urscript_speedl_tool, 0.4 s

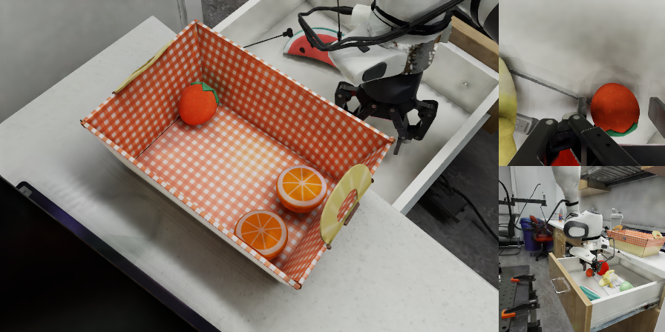R 210 654 371, 5 97 -22, 93 -12 -33, 64. Camera 519, 2 89 45, 100 -2 0

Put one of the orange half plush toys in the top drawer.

speedl(in_tool([-0.050, 0.020, -0.201, -0.01, 0.02, -0.10]), a=5)
rq_move(72)
